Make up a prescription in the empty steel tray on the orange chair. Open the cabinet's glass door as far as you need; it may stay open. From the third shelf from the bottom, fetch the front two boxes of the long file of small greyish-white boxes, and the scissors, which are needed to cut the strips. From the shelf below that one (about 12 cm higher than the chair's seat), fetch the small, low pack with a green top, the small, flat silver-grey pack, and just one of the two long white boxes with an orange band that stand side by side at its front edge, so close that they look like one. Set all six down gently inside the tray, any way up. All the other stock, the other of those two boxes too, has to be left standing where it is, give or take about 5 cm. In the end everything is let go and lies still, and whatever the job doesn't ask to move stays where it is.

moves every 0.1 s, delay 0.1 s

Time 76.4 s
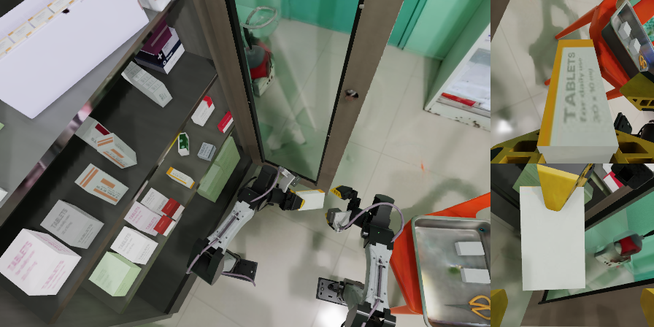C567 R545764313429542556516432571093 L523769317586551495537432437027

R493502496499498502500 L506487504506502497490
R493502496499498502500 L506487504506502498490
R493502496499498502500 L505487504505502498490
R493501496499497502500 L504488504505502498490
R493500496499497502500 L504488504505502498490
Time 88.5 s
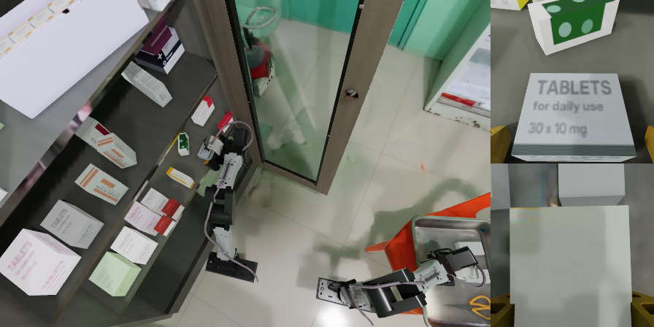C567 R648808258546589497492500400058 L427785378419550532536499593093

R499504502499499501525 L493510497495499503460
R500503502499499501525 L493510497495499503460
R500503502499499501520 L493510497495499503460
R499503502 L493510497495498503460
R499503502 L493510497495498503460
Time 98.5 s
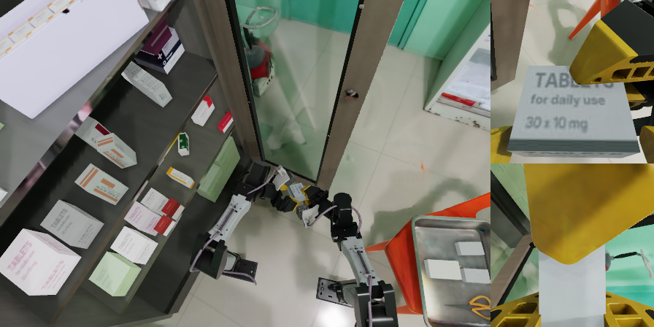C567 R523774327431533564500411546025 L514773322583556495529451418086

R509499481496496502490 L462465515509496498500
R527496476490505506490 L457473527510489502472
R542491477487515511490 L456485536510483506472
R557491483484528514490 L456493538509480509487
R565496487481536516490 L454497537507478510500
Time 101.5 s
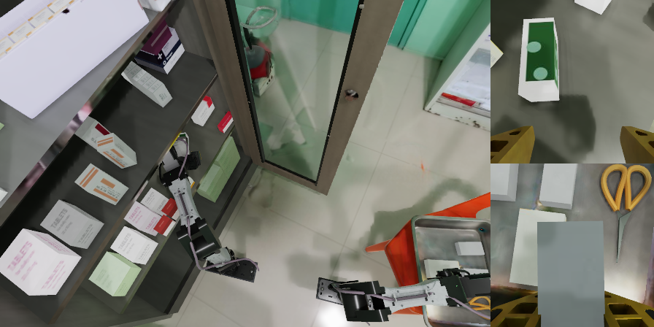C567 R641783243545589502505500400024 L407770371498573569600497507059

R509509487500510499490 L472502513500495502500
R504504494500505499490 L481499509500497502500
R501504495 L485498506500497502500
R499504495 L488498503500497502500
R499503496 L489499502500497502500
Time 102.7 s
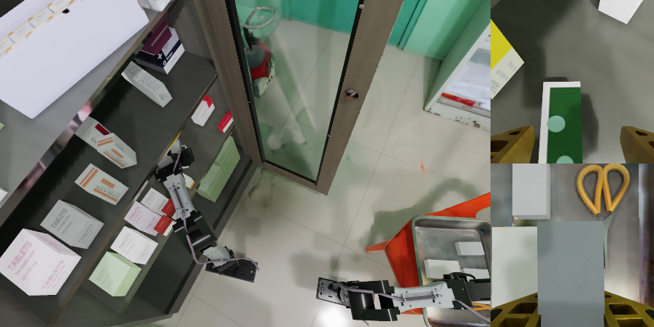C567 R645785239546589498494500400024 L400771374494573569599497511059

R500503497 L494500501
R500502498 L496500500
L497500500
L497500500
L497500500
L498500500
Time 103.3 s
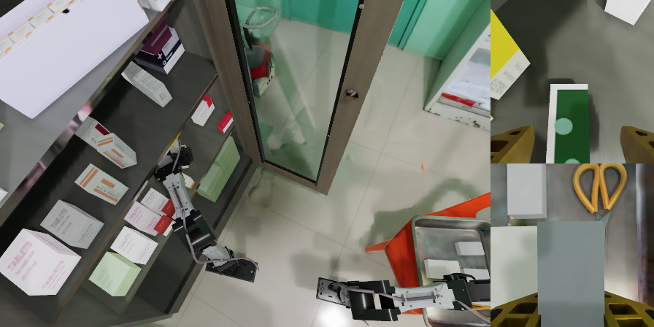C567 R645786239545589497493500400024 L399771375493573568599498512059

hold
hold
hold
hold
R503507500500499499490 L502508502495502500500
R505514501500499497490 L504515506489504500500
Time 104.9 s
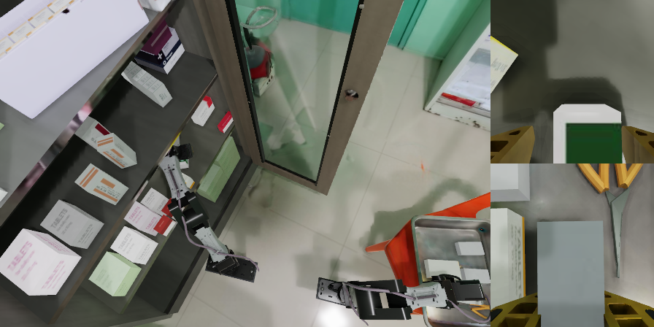C567 R644804238545589497493500400027 L396783381496588548599499511048

R500499503500497500518 L508502503500503501463
R500499503 L509502503499503500472
R500499503 L509502503499503500472
R500499503 L509502503500503500472
R499486503 L512492504501501500490
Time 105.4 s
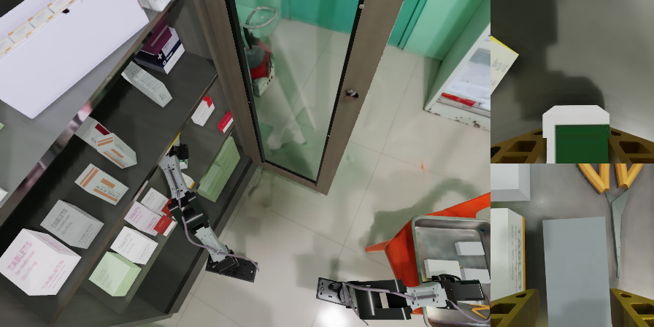C567 R644804238545589497493499400047 L396783381496588547599499511030

R499472504501499500500 L516483504502499500490
R498453511505499498500 L532484500504498500490
R502435519509499494500 L547487496507498500490
R491436535516498495528 L564486487507497496490
R481445549522498497528 L574483480506496492490
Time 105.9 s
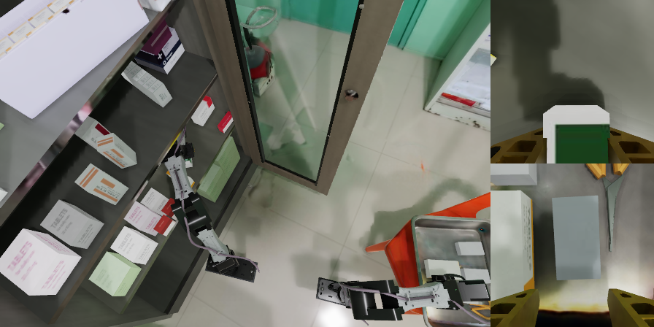C567 R639794240538592499495501400055 L404782381495587550599499512030

R470457559527497502513 L583480478506496483490
R464461563529497504500 L590479476505496476490
R460463564530496507500 L592479475504495471490
R457462564530496509500 L594480475503495468490
R456461563530495511500 L593482473500495466490
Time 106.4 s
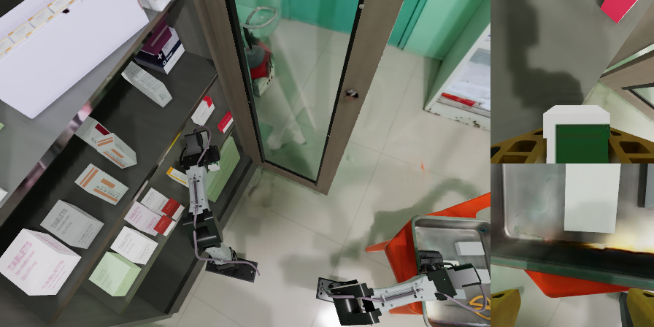C567 R621782263527591531500532405074 L439775373513583555596476515030

R453461561530494513500 L592484471498496465490
R450459559530494515500 L591484469495497464490
R447458557529493518500 L591485467492497463490
R444455554528491520500 L590484464489499463490
R442453550527490523500 L588484462486500463490
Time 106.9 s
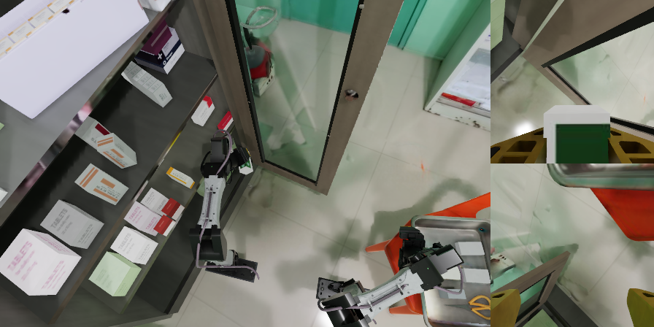C567 R604773282507581558500558418074 L470770365539575553581445518030

R441450547526488524500 L586482459484501464490
R440447545526486525500 L585481457482502464490
R439445540524484527500 L582481453479504465490
R438444536522482529500 L580481450477505467490
R437444530518480531500 L577481449474506469490
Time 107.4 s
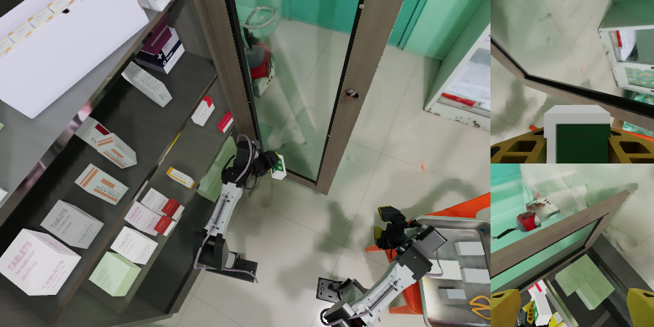C567 R582759299473559576493577437074 L503763355568560542554420527030

R436446525515478532500 L574481449473506471490
R440448519512477531500 L566481450473506474490
R443449515509476529500 L560484451473507478490
R451460513505480524500 L548489456475506483490
R457472512502484519500 L540493462479506487490
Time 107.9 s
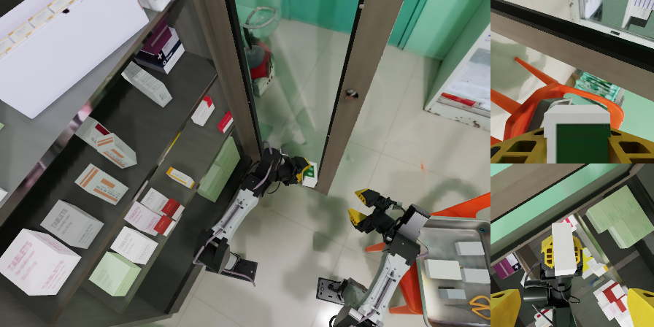C567 R560744310436531571483584448074 L531752341588540525527413542030

R468485507499490513500 L527500471484505492490
R476499503494494510500 L519505478488504496490
R485503499494497507500 L511507483491504498490
R490500498496498504500 L507507486494503499490
R494499498497499503500 L505506488496503499490
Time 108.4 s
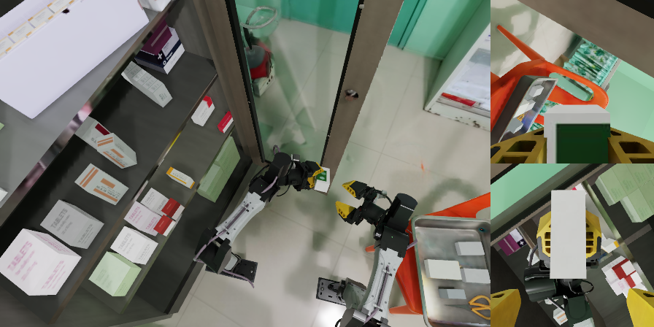C567 R551740314426522564480583448074 L540749335592535518520417553030

R495498498 L505505488497504499490
R495498498 L504506488497504499490
R495498498 L504506488497504499490
R495498498 L504506488497504499490
R495498498 L504507487497504500490
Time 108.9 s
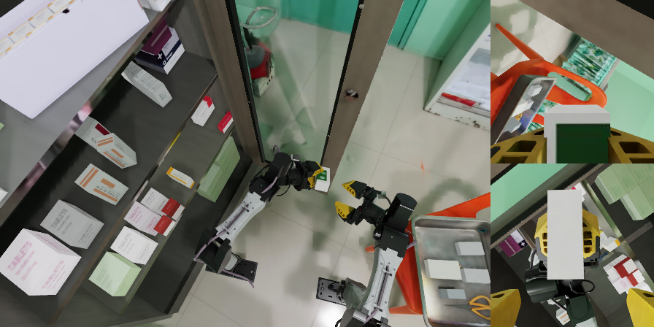C567 R550740314426522563478581446074 L540749335592534519520418553030

R495498498 L504507487497504500490
R496499498 L504507488497504500490
R498499498 L504507488498504500490
R498499498 L504507488498504500490
R498498498 L504507487497504500490
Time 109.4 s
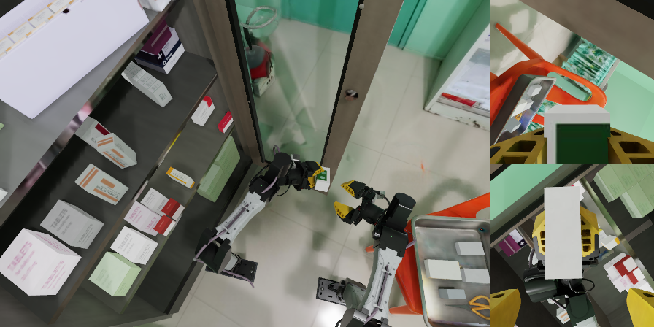C567 R549740314425522563478581445074 L540749335592534519519418553030

R499498498 L504507487497504500490
R499498498 L504507488497504500490
R499498498 L504507488497504500490
R499498498 L504507488498504500490
R499498498 L504507488498504500490
R499498498 L504507487497504500490
R499498498 L504507488497504500490
L504507488497504500490
L504507487498504500490
L504507488498504500490
L504507488497504500490
R499502509500502499500 L502504492499503500490
R499505518500504498500 L501501496500501500490
R492506525499503499500 L501501496
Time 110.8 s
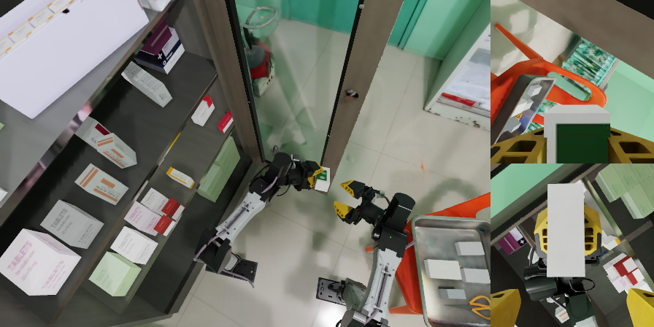C567 R549739315426521563480583448074 L540749335592534519519418553030

R486509528497503501500 L502501495
R485512526495502502500 L502501494
R486515522493503503500 L502501494
R488515520493503503500 L502501495
R488514519494503502500 L501501495
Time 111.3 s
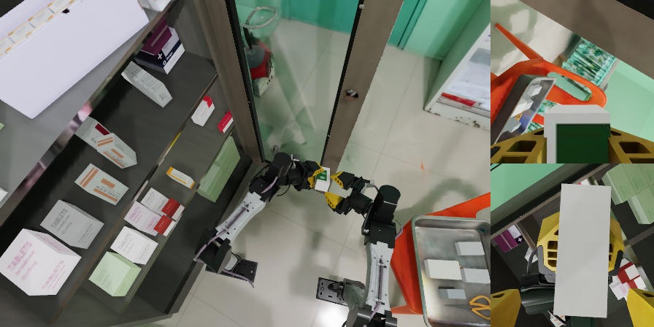C567 R541739323425520563482586451075 L540749335592534519519418553030

R490514516494503502500 L501501496
R491513513494502501500 L501501496
R496511510495502501500 L501501495
R500509509496503501500 L502501495
R502506507498503500460 L502501495
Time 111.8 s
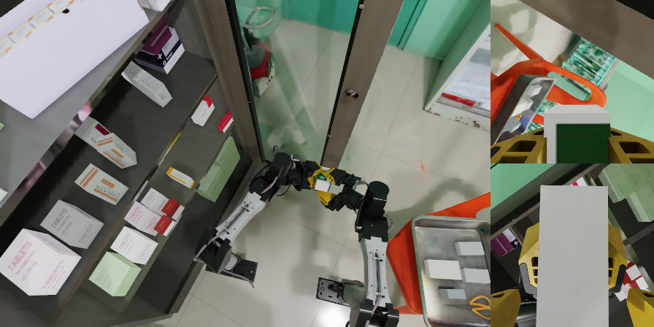C567 R537741326424521561481584448075 L540749335592534519519418553030

R502506506497502500460 L501501496
R502507506498502500460 L501501496
R502505506499502500465 L501501495
R502505506498502500466 L501501495
R502505506498502500466 L501501495
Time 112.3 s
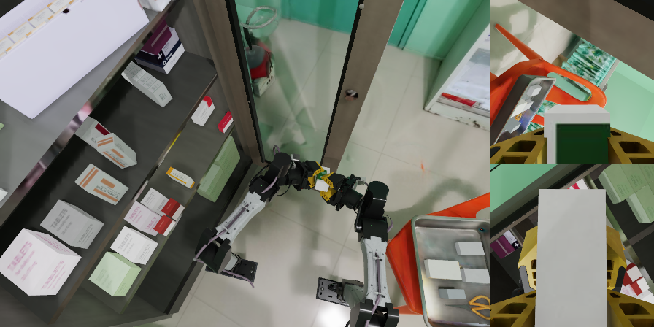C567 R537742326424522562481583448035 L540749335592534519519418553030

R502505506498502500466 L502501495
R500503502499500501490 L502501495
R498500499499498502490 L501501496
L501501496
L501501495
L501501496
L501501496
L501501496
L501501496
L501501496
L501501496
L501501496
L501501496
L501500495
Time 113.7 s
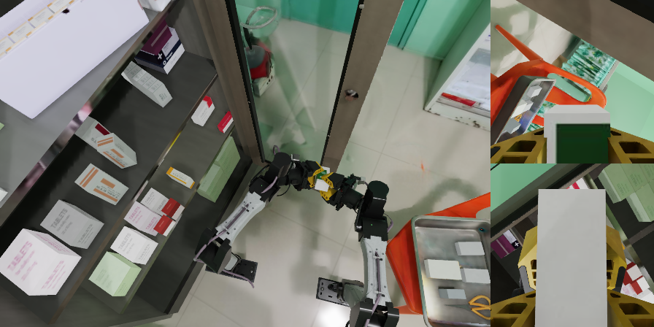C567 R537742326424521561481583447035 L540749335592534519519418553030

L501501495
L501501495
R500499500500500500490 L501501496500502500528
R502498502501501499490 L501501496500501500528
R502498502 L494502491499503500522
R505500505502504497490 L486504488498504501500
R514496501504505495490 L472497487498503501500
R521492496505505493490 L461486489
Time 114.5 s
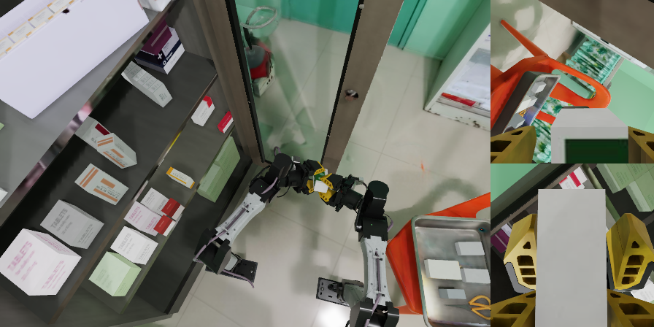C567 R535741324420519557480581445035 L539750332592536515522420555056

R544502496503515485490 L458478494503500498500
R563508499504524476490 L462477496504499497500
R577513501504529466490 L472484498504499498500
R585520502502531459490 L479489502503498499500
R590527499496529455490 L486495502
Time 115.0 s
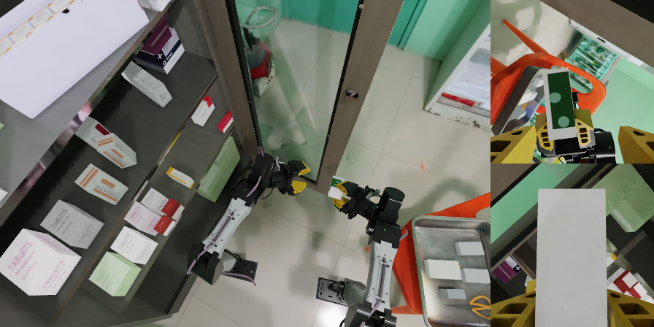C567 R554751320438538569477575438035 L526743331592534517521418554056

R593531494491527454490 L491497502
R594529487487523454490 L493496500
R596530482483521455490 L493496500
R596528475479518456490 L493496500
R596524470477515457490 L493496500
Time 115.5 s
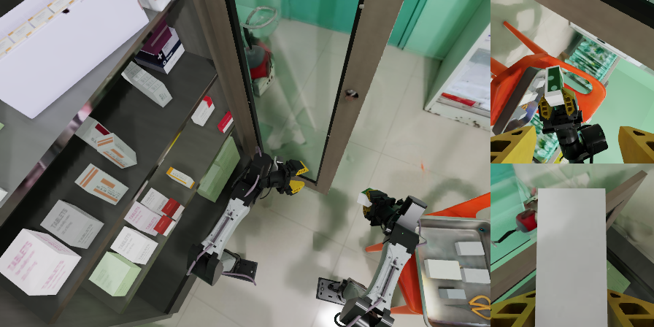C567 R584766315479569569487568428035 L525743331592535517521418554056

R596520464474513458490 L493496500
R595518459471511460490 L493496501
R594515454467510462490 L495497500
R594512450465509464490 L497500500
R593509447464508466490 L498501500
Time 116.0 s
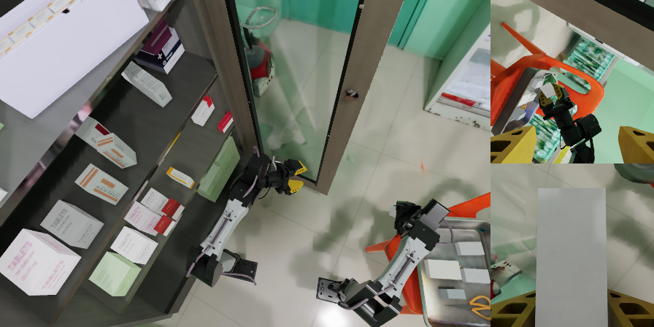C567 R611776305511587548494548413035 L524742331592534518520417553056

R590508445463508468490 L498502500
R583506447464507472490 L498502500
R577503448465506475490 L498501501
R562506455470505480490 L498501500
R549509461474504484490 L498501501
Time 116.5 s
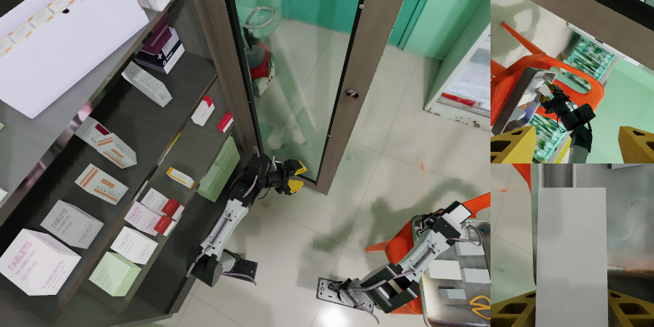C567 R638785291535593514494517402035 L524742331592534518520417553056

R532508471481502489490 L498501501
R520507476486501492490 L498501501
R513502479488501493490 L498501501
R510501479488501495490 L498501501
R511498480489502494490
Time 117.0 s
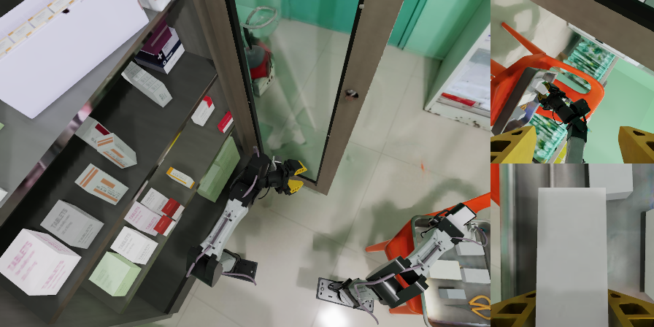C567 R645790287541591505494509401035 L524742331592534518520417553056

R511497481489502494490
R511497481489502494490
R511497480489502494490
R511497481489502494490
R510497481489502494490
R510497481489502494490
R510497481489502495490
R510497481490502495490
R510497481490502494490
R510497481490502495490
R500500500500500500490
R500500500
R501500497
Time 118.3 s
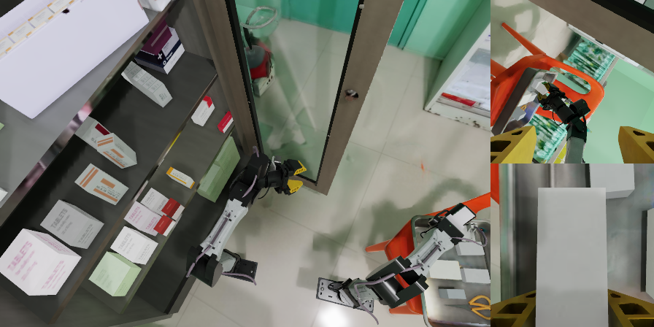C567 R644791288539592507494510401035 L523742331592534518520418553056

R505499491495501497490
R507498488494502496490
R508497488493502495490
R508497487493502495490
R508497487492502495490
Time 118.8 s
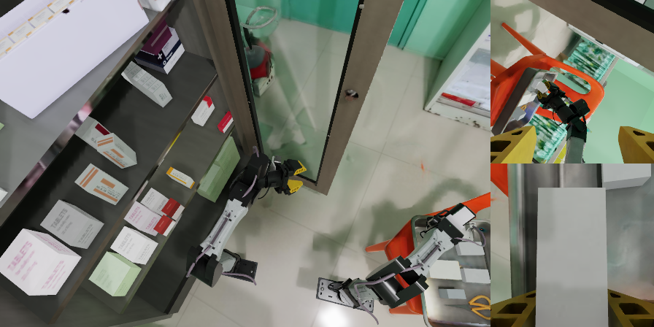C567 R643791290537592511494514401035 L523742331592534518520418553056

R508497487492501495490
R515501475486502492490
R520505464481503489490
R524510458477504487490
R525512455475504486490
R521520461478504489490
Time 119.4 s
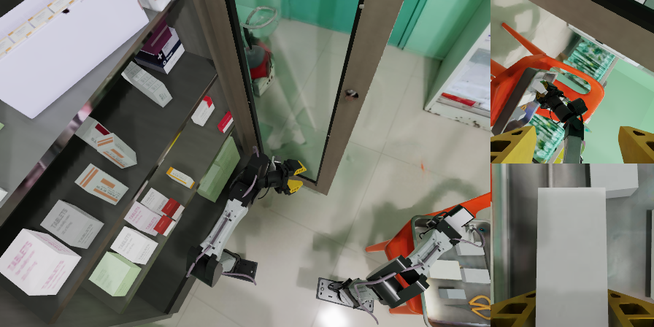C567 R647795286544590504493507401035 L523742331592534518520418553056

R514527467482503493490
R509527471485503496490
R506522473486502497490
R507515475487502496490
R507511476487502496490
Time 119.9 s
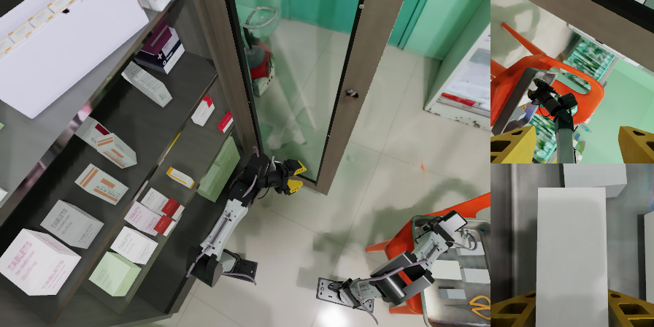C567 R648805282545589498492502400035 L523742331592534518520418553056

R507506477488502496490
R508501478488502496490
R509497479488502495519
R509497479488502495519
R509497479488502495516
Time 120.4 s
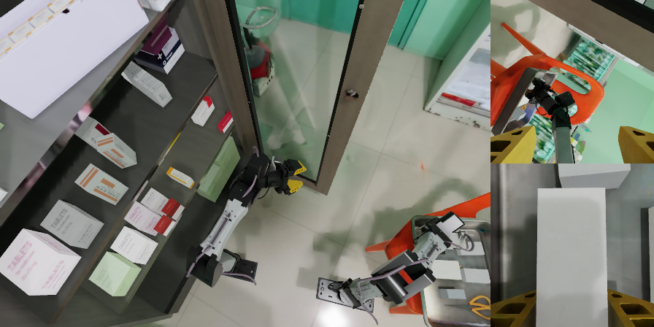C567 R647808282544590498492501400044 L523742331592534518520418553056

R509497479489502495500
R509497479489502495500
R508498481490502496500
R505482487491502496500
R503468492492502496500
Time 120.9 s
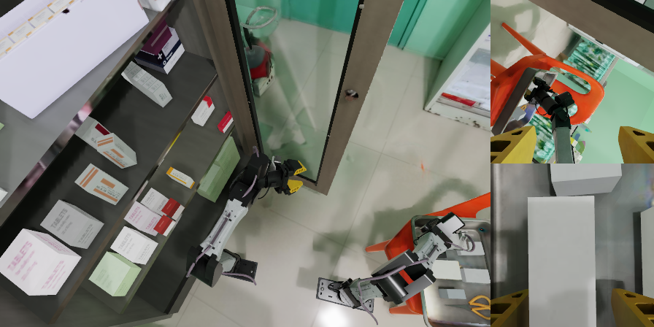C567 R647809280543590495492498400052 L523742331592534518520418553056

R502449494493502495500
R506431499496502491500
R507417501497502489500
R509411501498502488500
R513418501499502487500
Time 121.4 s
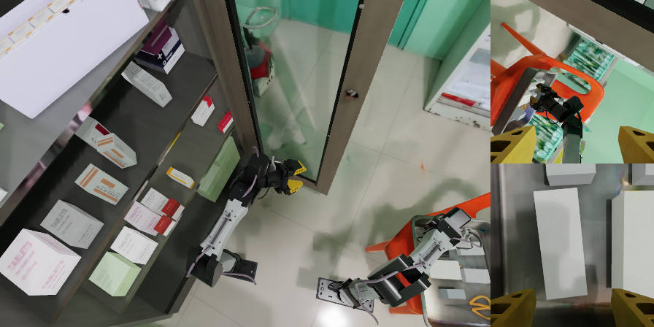C567 R642791279537592490493493401052 L523742331592534518520418553056

R514427501499501487500
R513442500498501488500
R513453499498501488500
R511467496497502490500
R508477493496502492500
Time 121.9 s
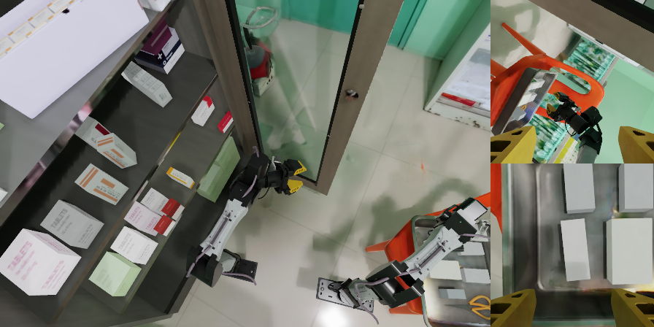C567 R645775282542591494493497400052 L523742331592534518520418553056

R507482492495502492500
R507483492495502492500
R507483492495502493500
R507483492495502493500
R507483492495501492500
R508483493495501492500
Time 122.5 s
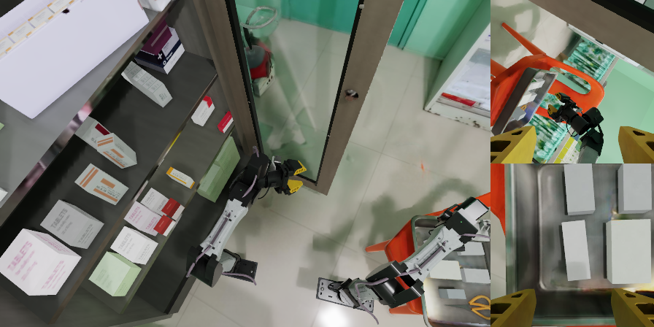C567 R645774282542590495492498400052 L523742331592534518520418553056

R507484492495501492500
R507483492495501492500
R507484492495501492500
R507483493495501492500
R507483492495501492500
R507483492495501492500
R507484492495501492500
R507483492495501492500
R507483492495501492500
R507483492495501492500
R507483492495501492500
R507483492495501492500
R507484493496501493500
R506486494497501494500
R504489495498501496500
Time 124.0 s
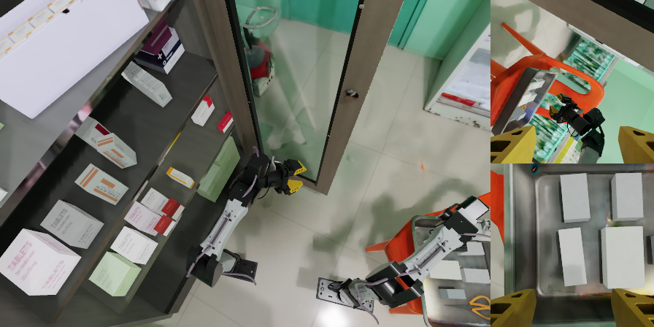C567 R646772281545589492491495400052 L523742331592534518520418553056

done
